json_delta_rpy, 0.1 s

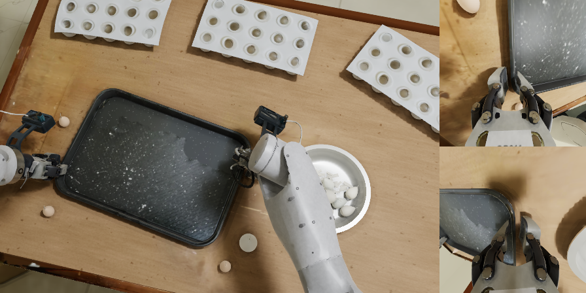R 493 3 18, 25 27 -93, -14 -94 -31, 18. L 385 423 17, 33 -34 -88, -14 -94 31, 17. Camera 140 -14 1111, 33 7 -94, 22 -97 0

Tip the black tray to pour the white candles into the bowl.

{"right": {"position": {"x": -2.1, "y": -8.4, "z": 24.7}, "rotation": {"roll": -0.1, "pitch": -0.3, "yaw": -0.2}, "grip": 0.20}, "left": {"position": {"x": 0.1, "y": 9.3, "z": 24.5}, "rotation": {"roll": 0.2, "pitch": -0.3, "yaw": 0.0}, "grip": 0.20}}
